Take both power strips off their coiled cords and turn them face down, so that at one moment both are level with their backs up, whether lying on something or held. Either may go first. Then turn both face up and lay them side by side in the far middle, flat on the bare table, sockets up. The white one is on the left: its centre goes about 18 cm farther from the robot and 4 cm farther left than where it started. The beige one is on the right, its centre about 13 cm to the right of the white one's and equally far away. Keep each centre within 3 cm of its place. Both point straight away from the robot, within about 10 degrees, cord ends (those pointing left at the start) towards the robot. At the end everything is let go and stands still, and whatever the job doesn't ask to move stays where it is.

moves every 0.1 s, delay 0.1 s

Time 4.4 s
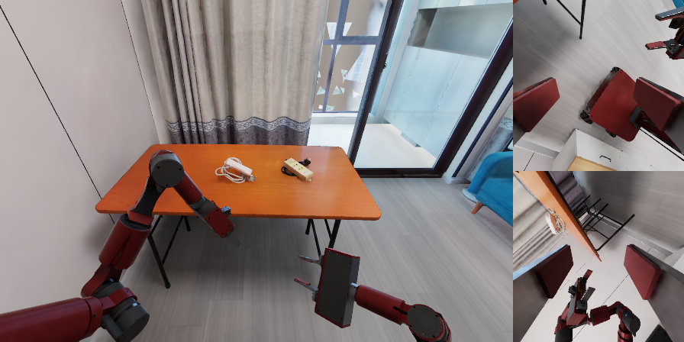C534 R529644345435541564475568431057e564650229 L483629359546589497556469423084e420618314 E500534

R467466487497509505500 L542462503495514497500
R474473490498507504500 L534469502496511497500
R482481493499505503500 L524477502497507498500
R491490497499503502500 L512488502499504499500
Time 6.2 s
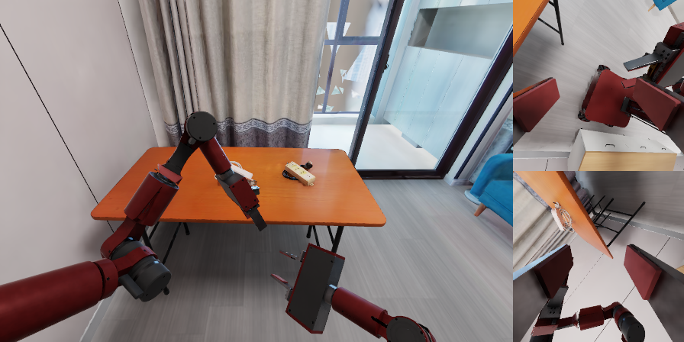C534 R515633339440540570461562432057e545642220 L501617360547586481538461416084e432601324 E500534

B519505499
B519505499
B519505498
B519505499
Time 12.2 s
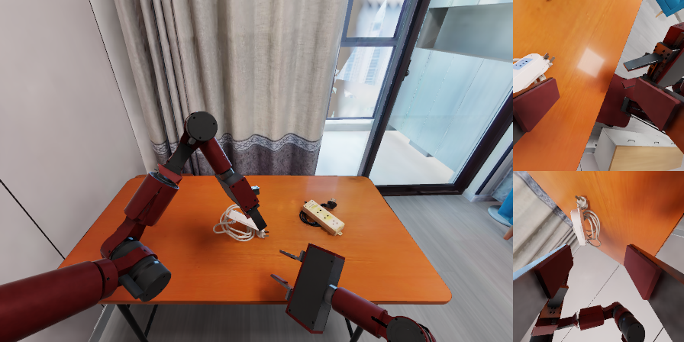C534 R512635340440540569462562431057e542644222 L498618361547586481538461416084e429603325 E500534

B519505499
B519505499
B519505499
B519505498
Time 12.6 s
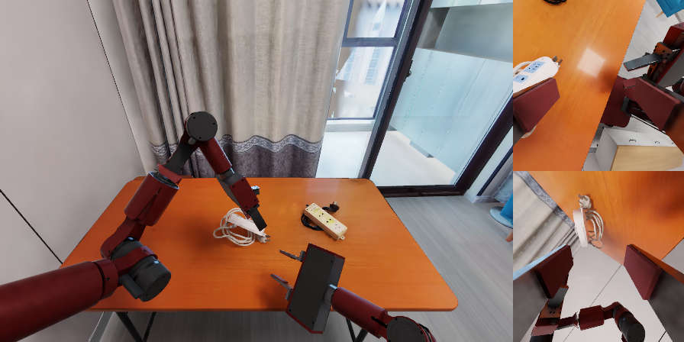C534 R511631335440540570461562432057e541639216 L497614356547586481538461416084e428599320 E500534

B519505498
B519505499
B519505499
B519505499
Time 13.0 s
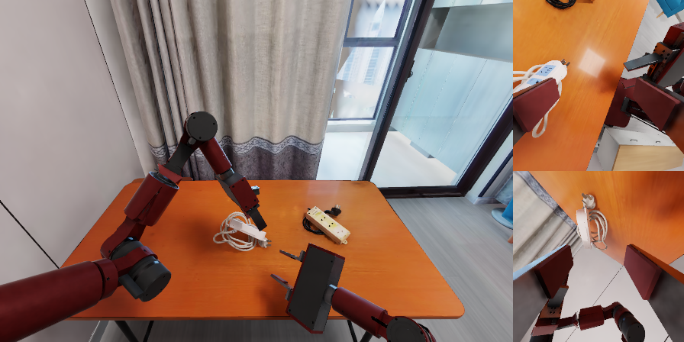C534 R513635338440540570461562432057e543644219 L499618359547586481538461416084e431603323 E500534

B519505499
B519505499
B519505499
B519505499
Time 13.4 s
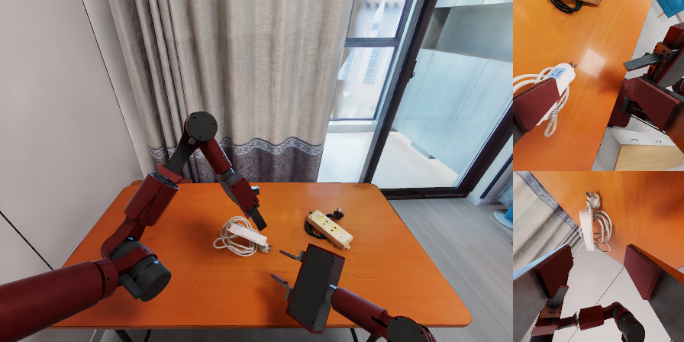C534 R515633336440540569462562431057e545642218 L501616358547586481538461416084e433601321 E500534

B518505499
B518505499
B518505499
B519505498
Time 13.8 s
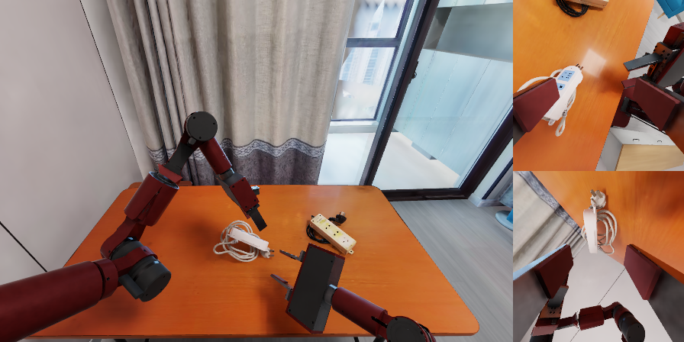C535 R513636337440540570462562432057e543645219 L499619358547586481538461416084e430604322 E500534

B519505498
B519505499
B519505499
B519505499
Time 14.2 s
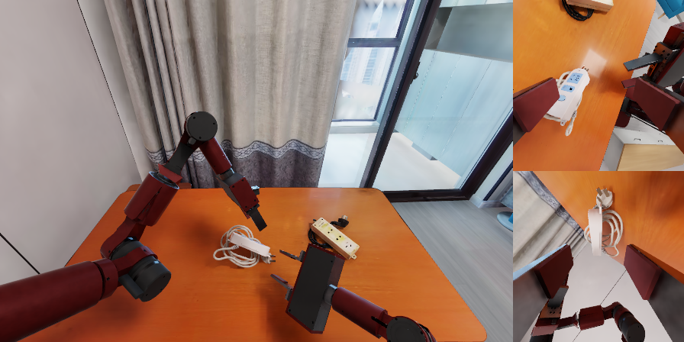C533 R515631341440540569462562431057e545640223 L500614362547586481538461416084e432599326 E500534

B519505499
B519505499
B519505499
B519505499
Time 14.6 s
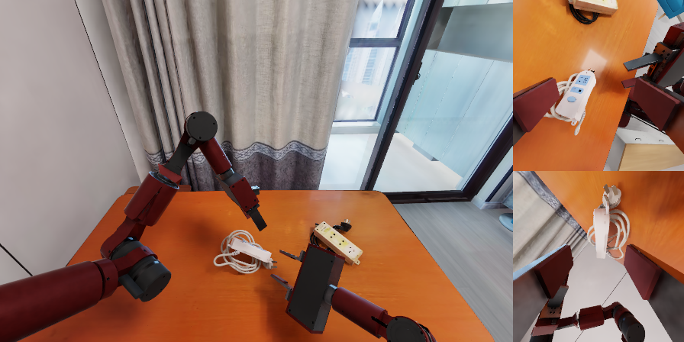C534 R515632341440540569462562431057e545641222 L500616362547586481538461416084e432600325 E500534

B519505498
B519505498
B519505499
B518505499
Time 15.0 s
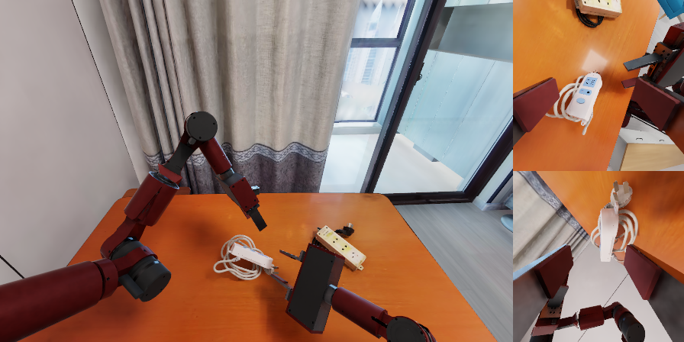C534 R514628339441540570461562432057e543637220 L500612360547586480537461416084e431596325 E500534

B518505499
B514504499
B509503499
hold
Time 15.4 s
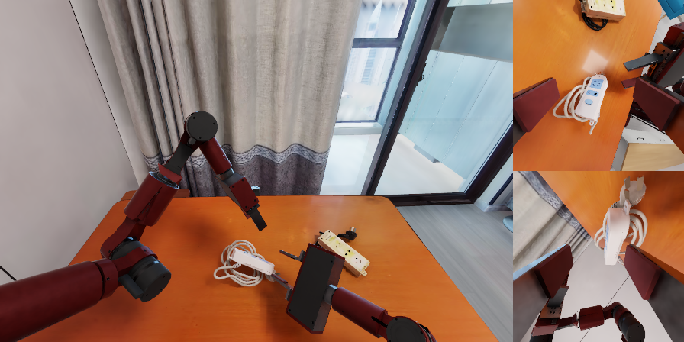C534 R516633336440540570462562432057e545642218 L501616357547586481538461416084e433601321 E500534

hold
hold
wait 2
R497505500
R494510499
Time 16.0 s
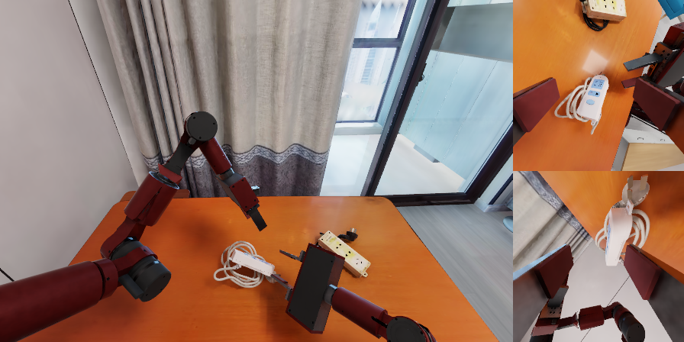C534 R515633338441539570461562432057e545642219 L501616359547586481538461416084e432601323 E500534

R493511500500499500500
R492511501
R492510502
R492510503499499501500
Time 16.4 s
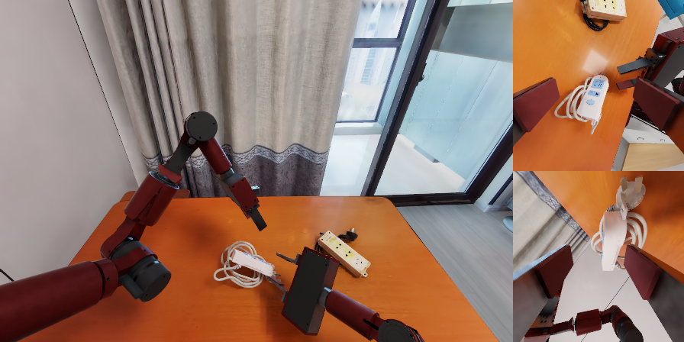C534 R513637339440539570461562432057e545642217 L501616359547586481538461416084e432601323 E500534

R492509504
R492508505
R491509506
R491508506
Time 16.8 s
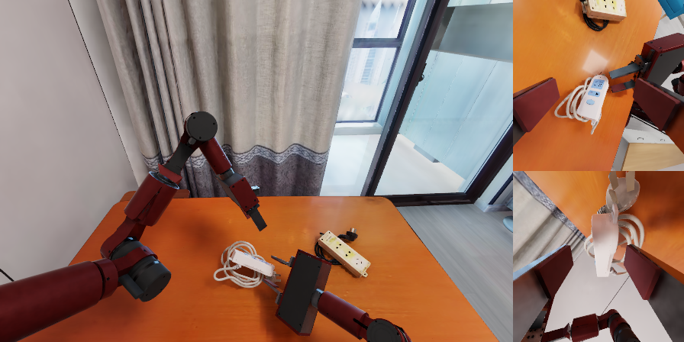C534 R509642340439540569461561431057e545642217 L501616359547586481538461416084e432601323 E500534

R491507506
R491507507
R491507508
R492506508
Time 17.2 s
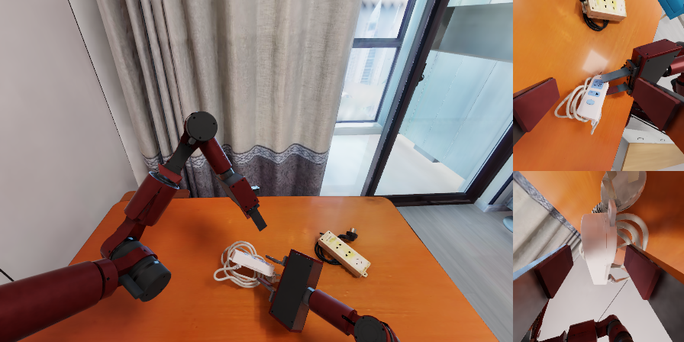C534 R505646344439540569461561431057e545641218 L501616359547586481538461416084e432601323 E500534

R495503504
R497502503
R496502504
R497501503500499500460
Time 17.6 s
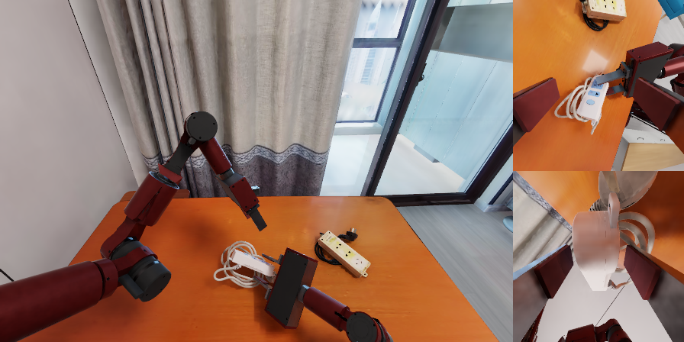C534 R503647345439540569461561431057e544641220 L501616359547586481538461416084e432601323 E500534

R500500501500499500460
R500500500500500500467
R500500500500500500472
R500500500500500500472
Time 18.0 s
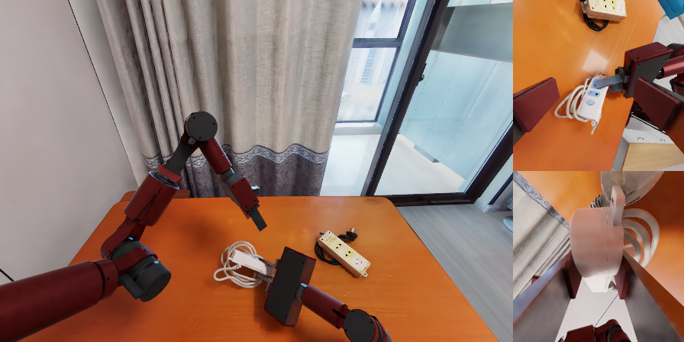C534 R503646346439540568462561430028e544641221 L501616359547586481538461416084e432601323 E500534

R500500500500500500472
R500494497
R501487495
R502478492
R503472490
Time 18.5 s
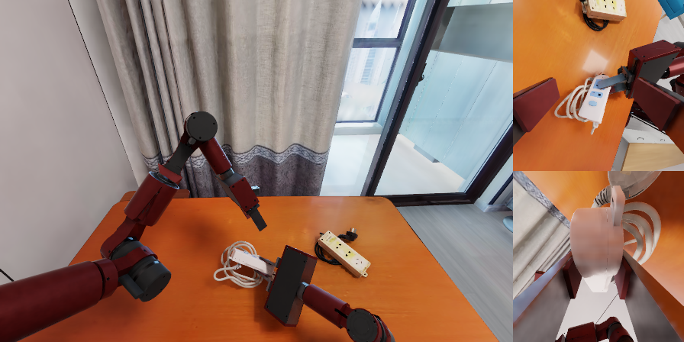C534 R503643345439540568462561431028e543641221 L501616359547586481538461416084e432601323 E500534

R501483494
R500496499
hold
hold
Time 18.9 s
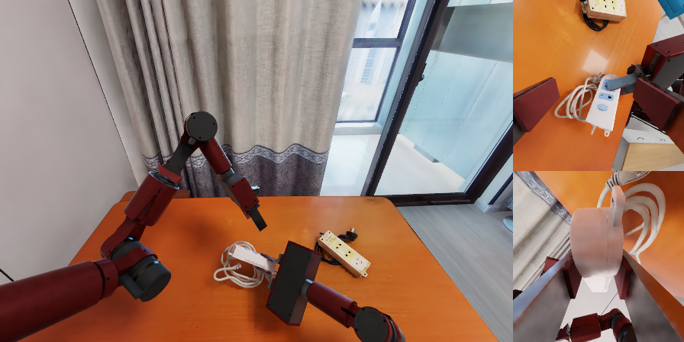C534 R504636343439539569462561431028e541639221 L501616359547586481538461416084e432601323 E500534

R501497503503498499490
R501494507506496498490
R502491512509494498490
R504488516512492497490
R504487518513491497490
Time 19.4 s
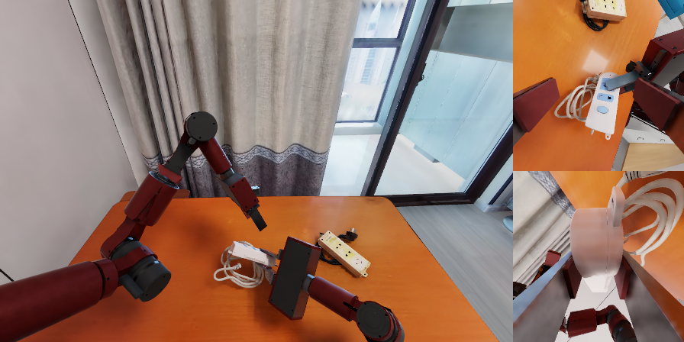C534 R504633346433533566472571436028e549645228 L500617358547586481539461417084e432601321 E500534

R504488518512491497490
R504487517512490497490
R504486517513490497490
R505483519512492497490
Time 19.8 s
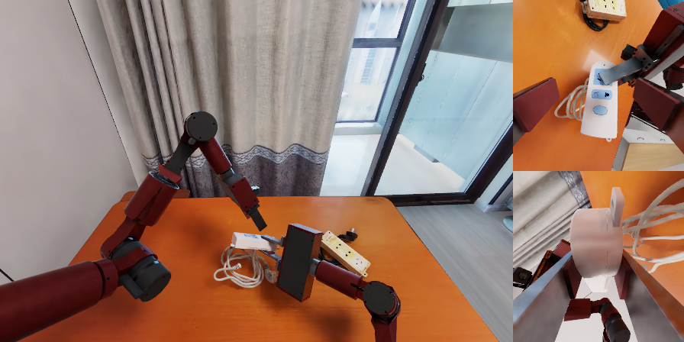C534 R505629352425525562482582446028e558650239 L500617358547586481539461417084e432601321 E500534

R506481519510493497490
R504479516506496498490
R504480514
R502488507
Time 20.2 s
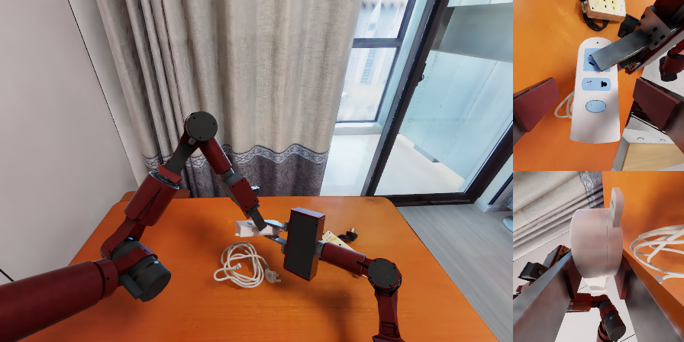C534 R506620360421521558489588454028e564652253 L500617358547586481539461417084e432601321 E500534

R500496502
hold
hold
hold
L500501500500500500460
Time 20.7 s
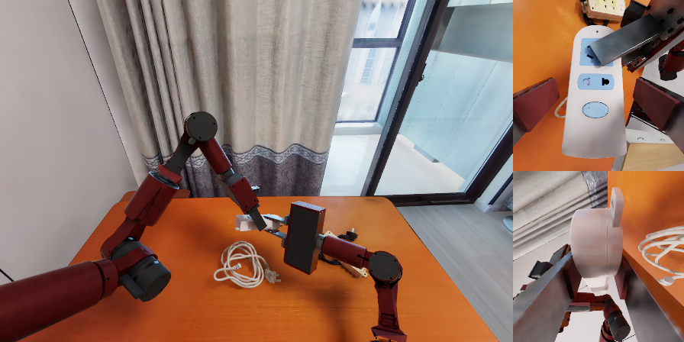C534 R507619361421520558489589455028e564651256 L500617358547586481539461417084e432601321 E500534

L500500500500500500460
L500500500500500500460
L500500500500500500460
L500500500500500500460
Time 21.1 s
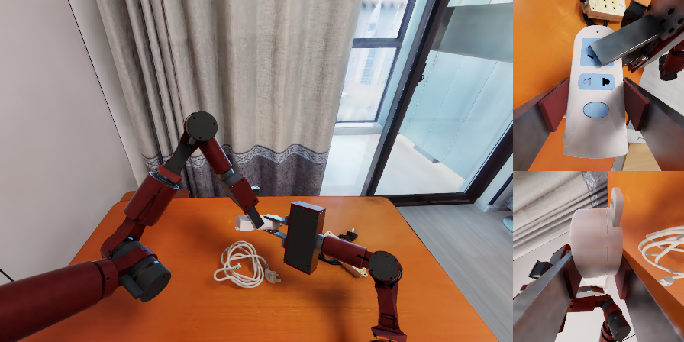C534 R507619361421520558489589455028e564651256 L500617359547586482539461417052e432601321 E500534

L500500500500500500460
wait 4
R500500500500500500525
R501500500500500500525
R500500500500500500514
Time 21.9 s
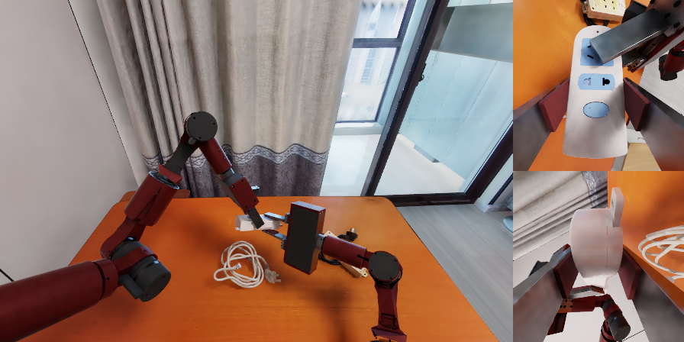C534 R507619361421520558489589455053e564651256 L500617359547586482539461417052e432601321 E500534

hold
hold
hold
R505499497500500500530
R509498494500500500530
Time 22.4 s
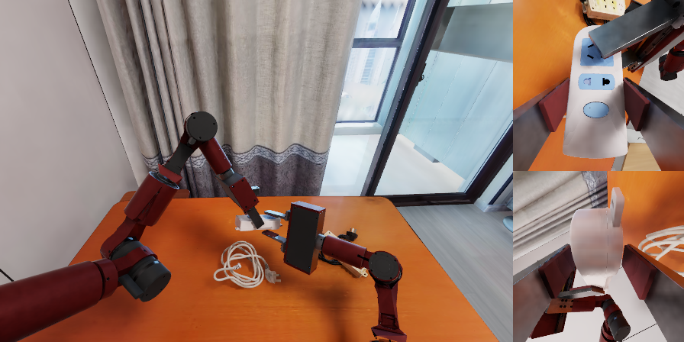C534 R507618361421520558489589455063e564651255 L500617359547586482539461417052e432601321 E500534

R511498493500500500508
R512499493
R511499493
R512499493
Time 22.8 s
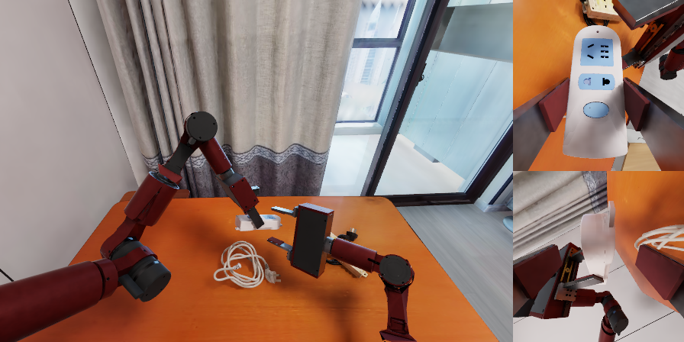C534 R512618358421520558489589455083e566652254 L500617359547586482539461417052e432601321 E500534

R512499494
R512499495
R512499495
R513500495499502500500
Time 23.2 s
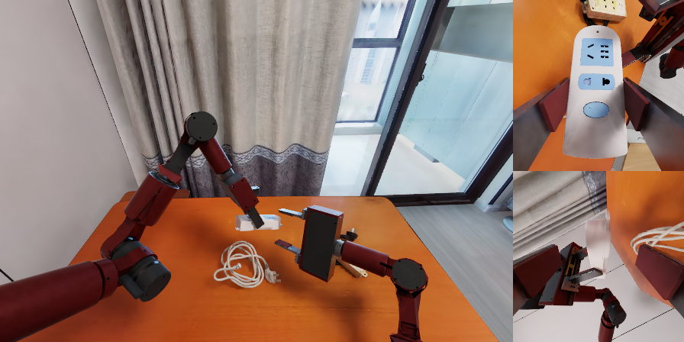C534 R516617356421520558489589455083e568653253 L500617359547586482539461417052e432601321 E500534

R513501496495508501500
R513501497492512501500
R513501497492513500500
R513501497492513500500
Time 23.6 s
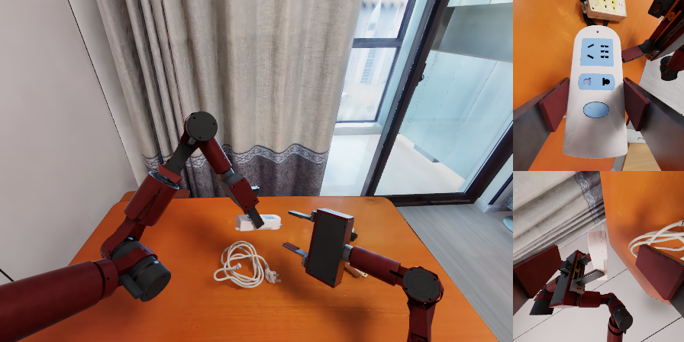C534 R523618354431526567481584449083e565652249 L500617359547586482539461417052e432601321 E500534

R513501498491512501500
R513502498491512501500
R513502498491512500500
R513502499491512500500
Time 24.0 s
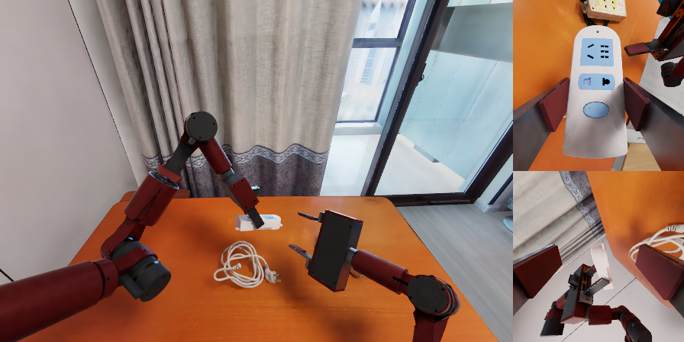C534 R528619353442534574472577443083e557650246 L500617359547586482539461417052e432601321 E500534

R513502500491512501500
R513503500491511501500
R513503500491510501500
R513503500490510501500
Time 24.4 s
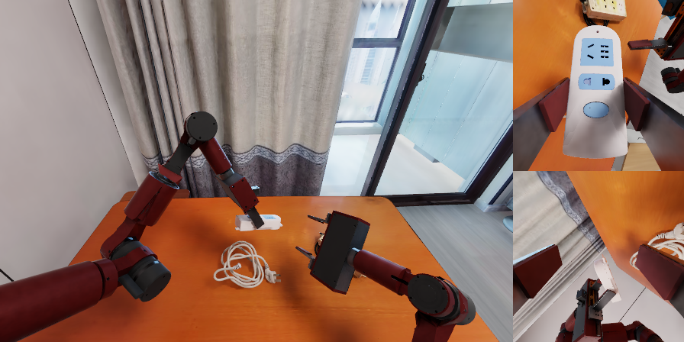C534 R534621353455545577461568438083e549645246 L500617359547586482539461417052e432601321 E500534

R513503501490510501500
R512503501491510501500
R512503501491509501500
R512504502491509501500
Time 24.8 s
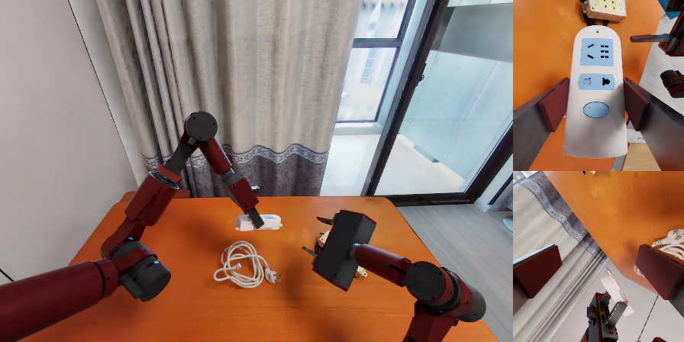C534 R540622353466556576450558435083e542640251 L500617359547586482539461417052e432601321 E500534

R512504502491508500500
R512504502490508500500
R512504503490508501500
R512505503491508501500
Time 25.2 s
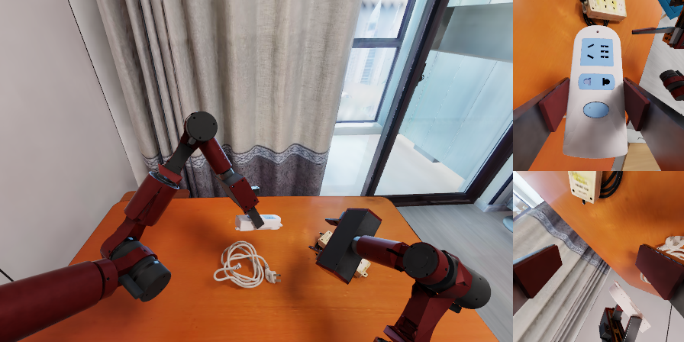C534 R546625354476568570441547434083e538634259 L500617359547586482539461417052e432601321 E500534

R512505503491507500500
R511505503490507500500
R511505504490507501500
R511505504491506500500
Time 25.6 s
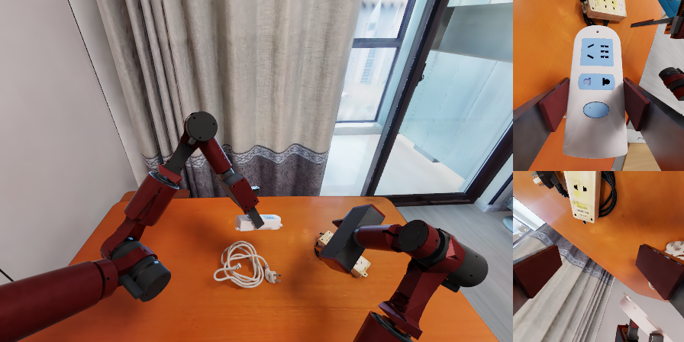C534 R551627355483576562434538435083e537630267 L500617359547586482539461417052e432601321 E500534

R511505504490505500500
R511506504490505500500
R511506504490506500500
R511506504490505500500
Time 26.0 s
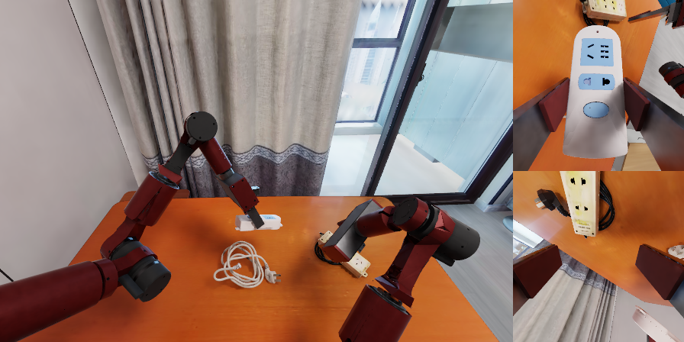C534 R555630357487585551429528436083e538626276 L500617359547586482539461417052e432601321 E500534

R511506505490505499500
R511507505490505499500
R510507504490504499500
R510507504490503498500
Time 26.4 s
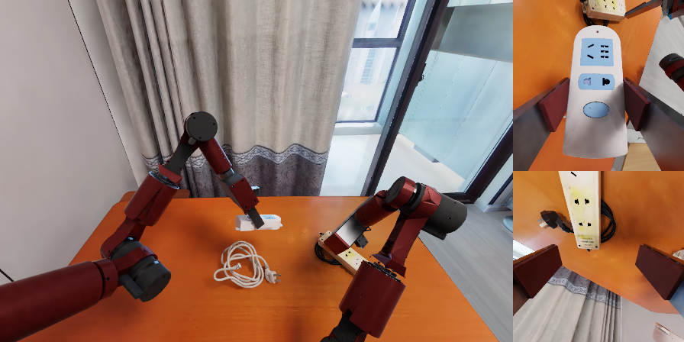C534 R559633359492592538425519437083e540622285 L500617359547586482539461417052e432601321 E500534

R510507505489503498500
R509507505490503498500
R506504503494502498500
R506504502494501498500
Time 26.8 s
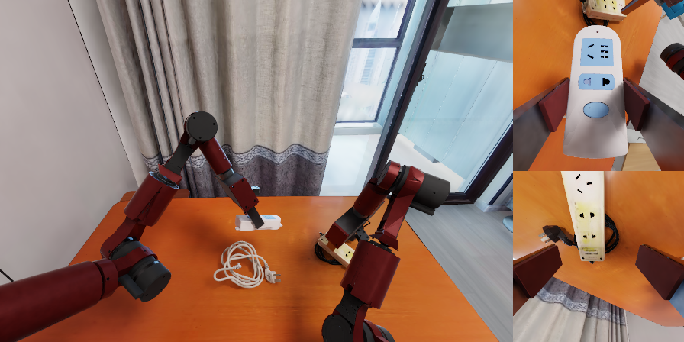C534 R563636360496597525422513438083e544619292 L500617359547586482539461417052e432601321 E500534

R506506503492501498500
R506505503493502498500
R505505502493501497500
R504505502493501497500
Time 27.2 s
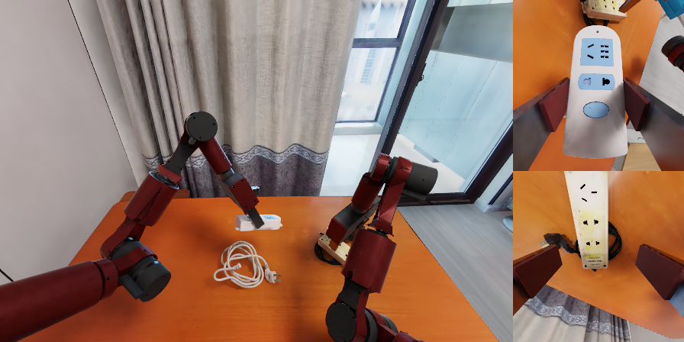C534 R565638361500599514422509438083e546617297 L500617359547586482539461417052e432601321 E500534

R504504502494501497500
R504504502494500497500
R503502501496500499500
R502502501497500499500
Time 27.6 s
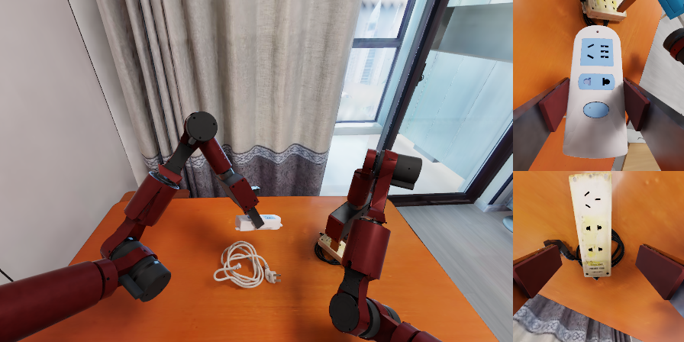C534 R567640362504600505422506438083e548615300 L500617359547586482539461417052e432601321 E500534

R502504501496500497500
R502504501495500497500
R502502501496500497500e508500506
R503502501496500498500e508500506
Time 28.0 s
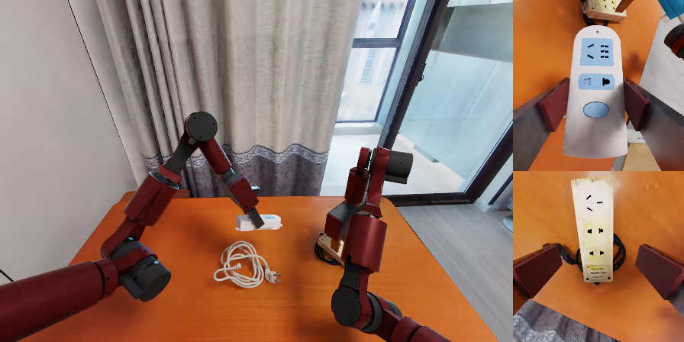C534 R568642362508600499422505438083e550614302 L500617358547586482539461417052e432601321 E500534

R503503501496500498500
R502502501497500498500
hold
R501502500498500498500
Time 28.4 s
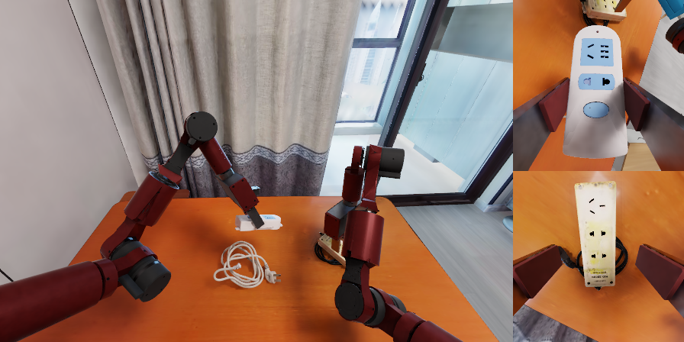C534 R568642363510599495422505438083e552614304 L500617358547586482539461417052e432601321 E500534

R501503500496499497500
R501503500496499496500
R501503500496500496500
R501503500496499497500
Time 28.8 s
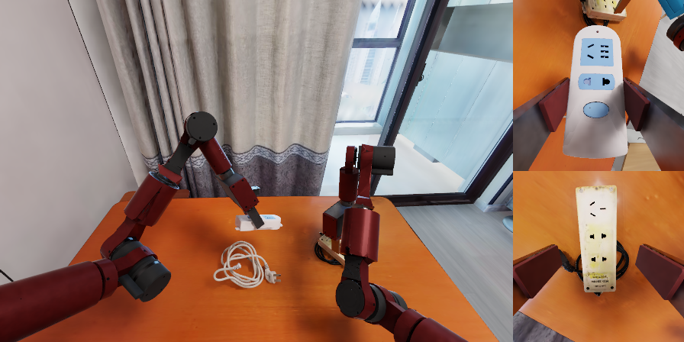C534 R569644363515598489423505437083e552613305 L500617358547586482539461417052e432601321 E500534

R501502500496499497500
R501502501496499496500
R501501501498500497500e506501504
Re505502502
